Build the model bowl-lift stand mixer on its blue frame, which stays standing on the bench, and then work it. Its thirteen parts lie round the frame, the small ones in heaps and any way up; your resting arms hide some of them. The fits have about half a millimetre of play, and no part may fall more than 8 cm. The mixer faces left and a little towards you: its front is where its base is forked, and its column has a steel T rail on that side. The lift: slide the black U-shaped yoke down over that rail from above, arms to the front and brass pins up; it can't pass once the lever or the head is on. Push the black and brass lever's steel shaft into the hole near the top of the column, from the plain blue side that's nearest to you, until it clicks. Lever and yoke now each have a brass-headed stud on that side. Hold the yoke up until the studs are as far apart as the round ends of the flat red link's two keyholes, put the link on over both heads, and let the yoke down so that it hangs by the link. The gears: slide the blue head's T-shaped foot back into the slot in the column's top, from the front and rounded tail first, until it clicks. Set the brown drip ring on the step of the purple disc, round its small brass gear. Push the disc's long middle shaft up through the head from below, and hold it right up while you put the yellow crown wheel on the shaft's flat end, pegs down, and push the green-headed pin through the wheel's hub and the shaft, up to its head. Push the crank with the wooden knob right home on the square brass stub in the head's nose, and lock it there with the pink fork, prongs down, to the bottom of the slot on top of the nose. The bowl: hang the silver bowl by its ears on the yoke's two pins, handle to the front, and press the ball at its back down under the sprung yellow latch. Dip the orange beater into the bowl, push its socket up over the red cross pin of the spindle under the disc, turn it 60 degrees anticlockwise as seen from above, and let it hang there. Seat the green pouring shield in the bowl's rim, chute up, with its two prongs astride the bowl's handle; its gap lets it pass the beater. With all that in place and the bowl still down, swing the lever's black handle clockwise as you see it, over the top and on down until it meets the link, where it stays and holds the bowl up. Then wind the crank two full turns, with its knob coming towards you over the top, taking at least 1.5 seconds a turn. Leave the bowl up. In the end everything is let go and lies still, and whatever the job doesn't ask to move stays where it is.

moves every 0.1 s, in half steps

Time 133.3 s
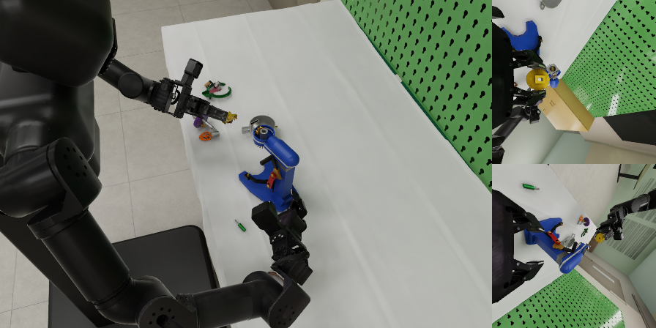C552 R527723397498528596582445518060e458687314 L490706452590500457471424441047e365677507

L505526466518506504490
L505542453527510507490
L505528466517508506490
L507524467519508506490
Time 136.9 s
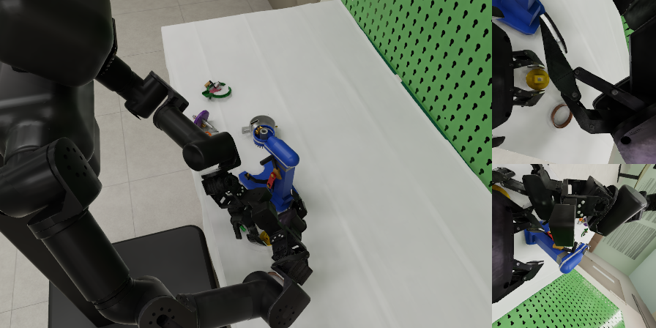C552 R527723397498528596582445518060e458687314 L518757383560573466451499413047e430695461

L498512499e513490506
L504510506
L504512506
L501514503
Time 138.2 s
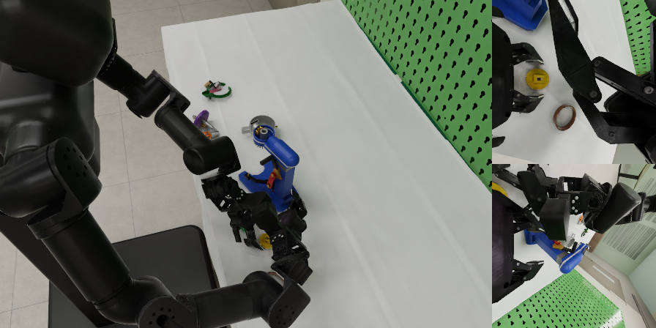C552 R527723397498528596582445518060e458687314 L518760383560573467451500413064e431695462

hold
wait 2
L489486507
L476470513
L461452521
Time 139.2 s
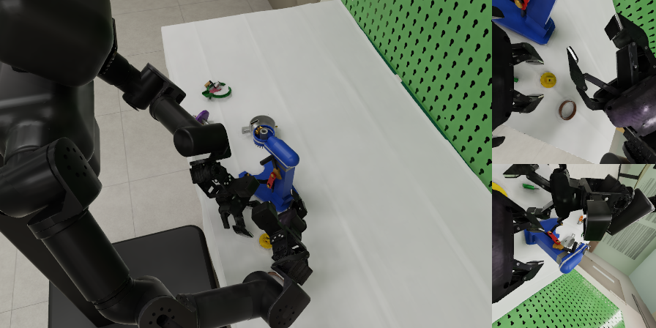C552 R527723397498528596582445518060e458687314 L510750388560573467451500413064e427695470

Le505496504
hold
hold
hold
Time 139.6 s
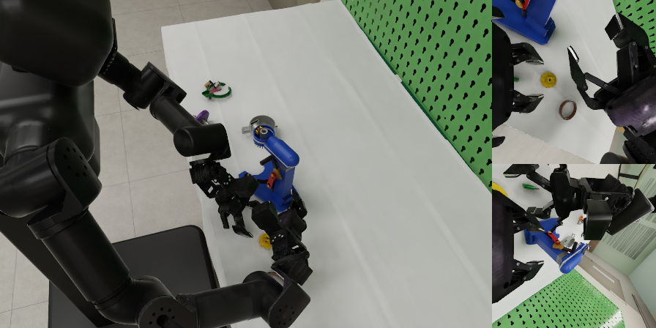C552 R527723397498528596582445518060e458687314 L510750388560573467451500413064e427695471

hold
hold
L489494526502502507525
L479486554501504515525
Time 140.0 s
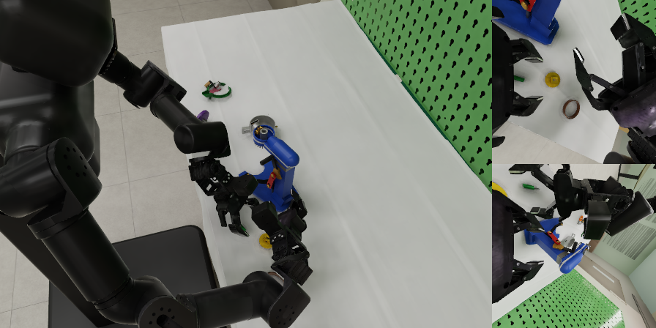C552 R527723397498528596582445518060e458687314 L507750391556576466450498413079e427694473

L484476571501504515517
L493482544502502507500
L492484542502502507500
L478482552499504515500
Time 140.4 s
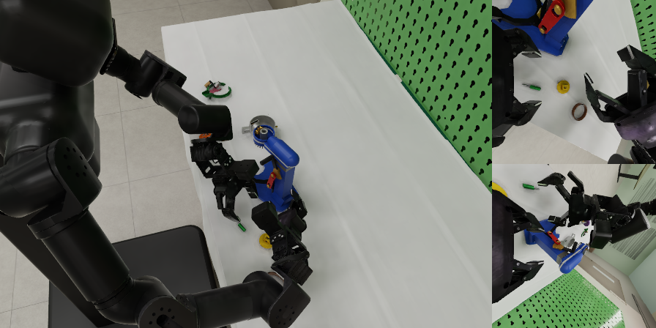C552 R527723397498528596582445518060e458687314 L503747401547581465448494415089e427692481

L482478570501504515500
L493484544502502507500
L492484542502502507500
L478482552499506515500
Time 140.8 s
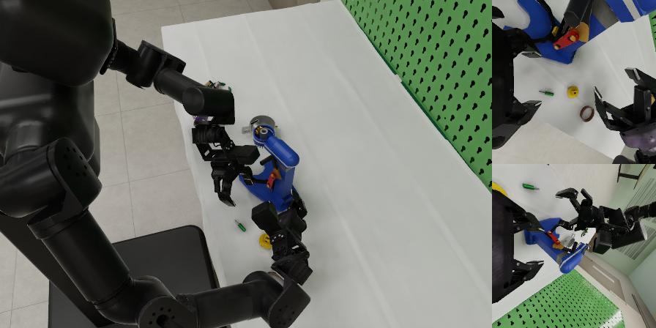C552 R527723397498528596582445518060e458687314 L499745411539585465446490416089e426688488

L482478570501504515500
L495484545502502507500
L492484542501502509500
L478482552501504515500
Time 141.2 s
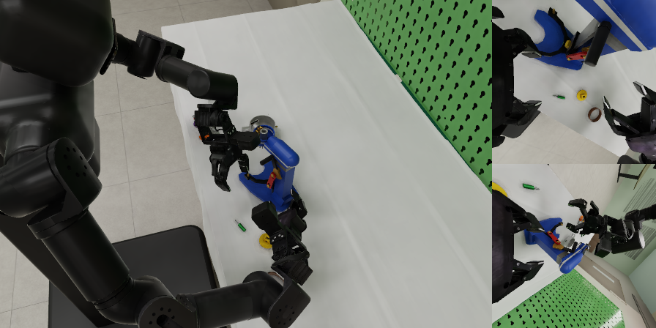C552 R527723397498528596582445518060e458687314 L495742422529589464445485418089e426684494

L484478571501504515500e506452551
L493486544501502509500e508458539
L493490551504502508500
L479488556502504513500
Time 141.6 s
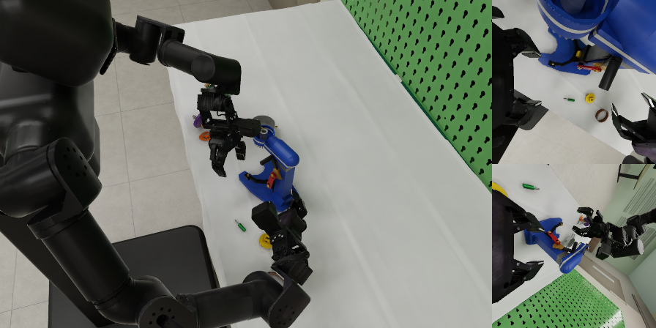C552 R527723397498528596582445518060e458687314 L492739432520591464445480419089e427676501

L479484573503502516500
L491488544501502509500e506456532
L493492544501502509500e506452532
L479496561504506514500
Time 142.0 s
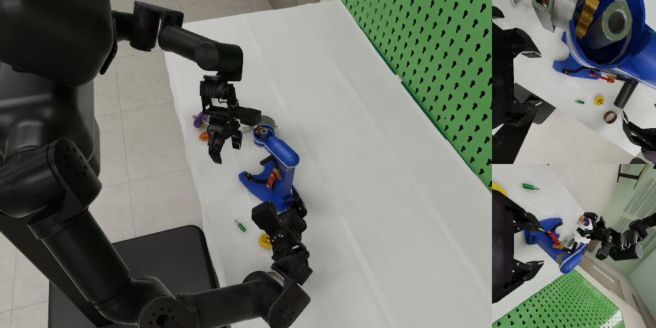C552 R527723397498528596582445518060e458687314 L488738442510593464445475420089e427668507

L480494576505504516500
L478500571503504516500
L478504571503504516500e499450527
L474506569502504518500e502446526
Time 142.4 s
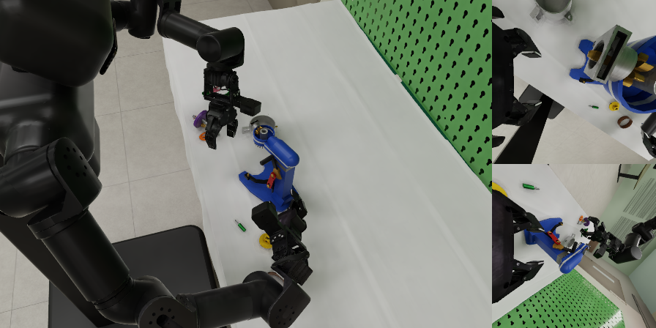C552 R527723397498528596582445518060e458687314 L482738456496594465446469422089e426661512

L480506576505504516500
L479506573503504516500
L476510570502504518500
L486506542503502510500
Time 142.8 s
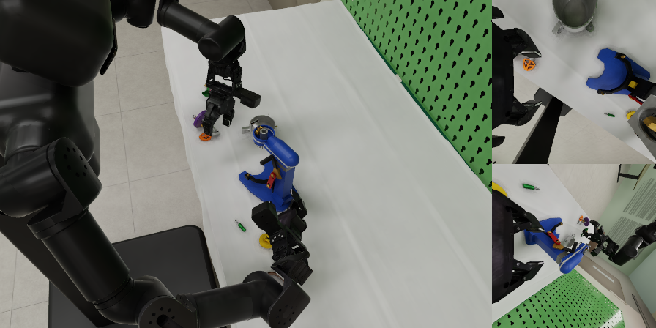C552 R527723397498528596582445518060e458687314 L478740470485593467447464423089e426654515

L486504542501502509500e506468508
L479508556501504515500e508462509
L478510577505504516500
L489504543503502510500
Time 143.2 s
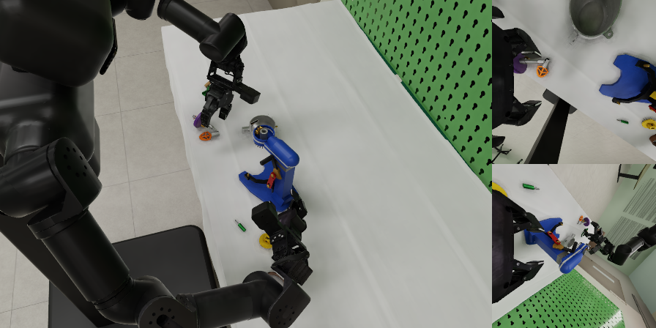C552 R527723397498528596582445518060e458687314 L474742480475591468449460424089e427649516

L485506544502502511500
L479508556501504515500
L477510562503504516500
L484506539501502511500
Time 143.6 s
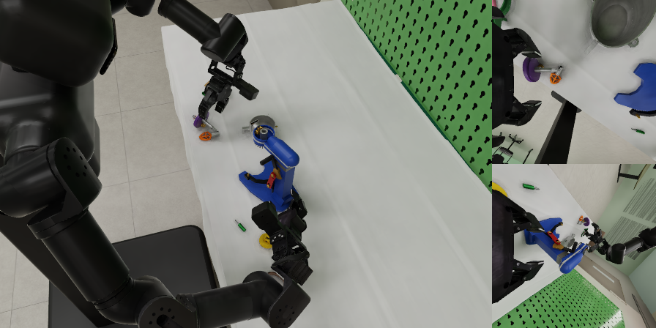C552 R527723397498528596582445518060e458687314 L470744491466589470451455425089e428647516

L489504532501502509500
L489504532501504509500
L490504530502502507500
L492504525500502506500
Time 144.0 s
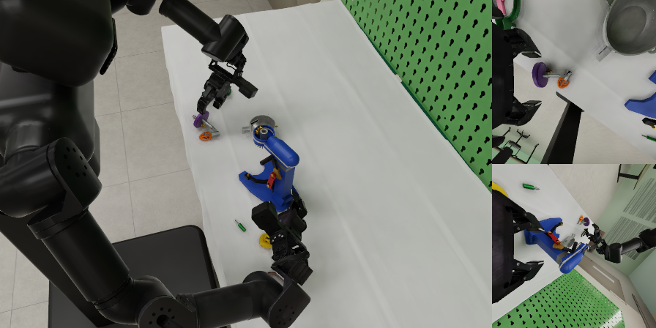C552 R527723397498528596582445518060e458687314 L467745497460587471453453425089e429646516

L494504519
L495502515501502504500
L494500513
L495502513501500504500
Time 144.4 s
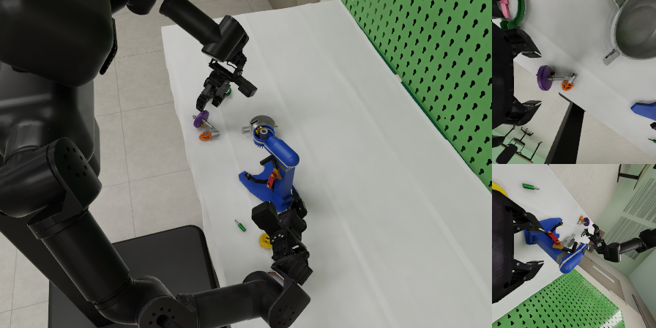C552 R527723397498528596582445518060e458687314 L466745501457586471453452426089e430646516

L495502513
L495502513501502504500
L498500506
hold
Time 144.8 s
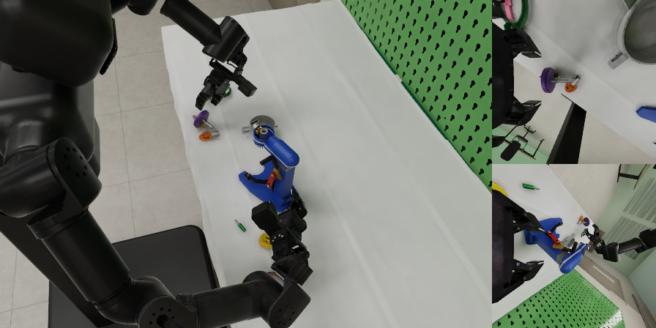C552 R527723397498528596582445518060e458687314 L465745503455585472454451426089e430646515

hold
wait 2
L489524488499502497500
L480546478
L470550477
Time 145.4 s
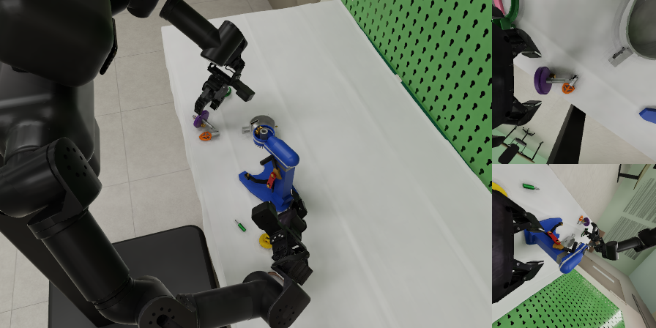C552 R527723397498528596582445518060e458687314 L463751501456586472453452426089e430648515

L472544482
L479532487
L484526490
L494514494500500500471
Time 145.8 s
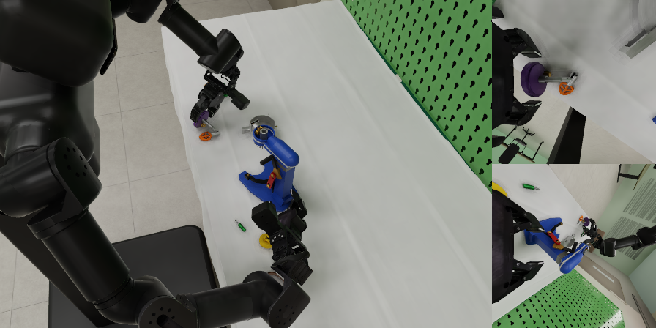C552 R527723397498528596582445518060e458687314 L460757498456585472453451426085e429652514

L497506497500500500471
L499502497500500500479
L498502499500500500489
L498502499500500500488
L498502499500500500488
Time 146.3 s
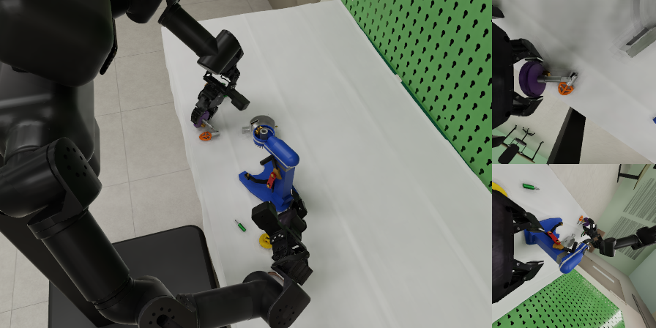C552 R527723397498528596582445518060e458687314 L460757498456585472453451426072e429652514

L498488499
L498476499
L502454501
L504440499
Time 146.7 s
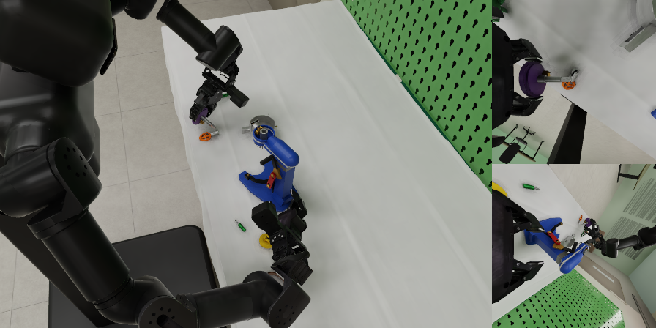C552 R527723397498528596582445518060e458687314 L459751498455585472453451426072e427649516

L506460500
L504484501
L500496500
hold
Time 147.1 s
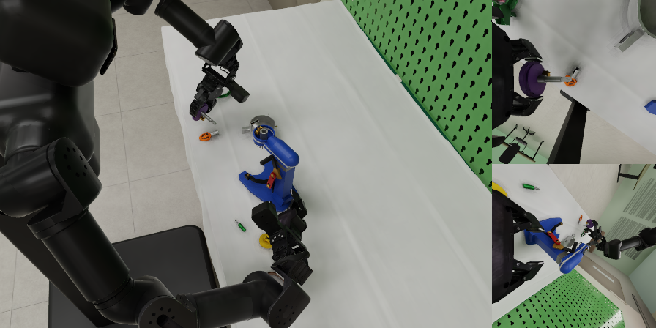C552 R527723397498528596582445518060e458687314 L460748498456585472453452426072e426647517

hold
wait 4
R496508486486496491527 L508496482493498485490
R493518472474492483527 L517492463486494472490
R491520463471492479518 L518490460484492467490
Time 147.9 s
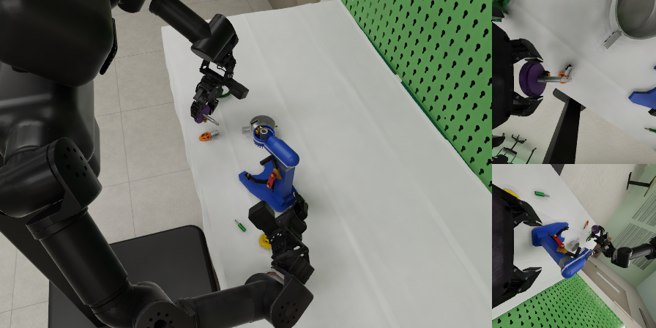C552 R526725393498539592576441527085e458685309 L463747493468588466448454428072e420646520

R489524464471492479500 L516492459482494466490
R486524466469490481500 L514492458481494468490
R486524466469490481500 L514492460483492469490
R486522466470490481500 L514492458484492467490
